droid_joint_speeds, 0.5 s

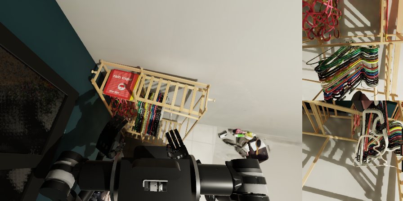R joints 84 -94 -93 -39 -26 -111 -3, 222 -118 118, 26 96 9, 84 -27 47, 92, tips -31 89 163, 12 185 207, 8 211 183, 8 230 153. L joints 122 93 -67 -96 22 -66 -9, 241 233 288, 9 -99 8, -96 -11 -25, 115, tips -31 -93 162, 48 -215 210, 43 -241 185, 40 -258 152. Camera 74 8 1368, 37 2 -93, 3 -100 -1

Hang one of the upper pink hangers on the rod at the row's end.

[-0.21, 0.06, 0.01, -0.26, 0.04, 0.15, 0.14, 0.21, 0.000, 0.000, 0.000, 0.000, 0.000, 0.000, 0.000, 0.000, 0.000, 0.000, 0.000, 0.000, 0.00, 0.00, 0.00, 0.00, 0.00, 0.00, 0.00, 0.06, 0.000, 0.000, 0.000, 0.000, 0.000, 0.000, 0.000, 0.000, 0.000, 0.000, 0.000, 0.000]
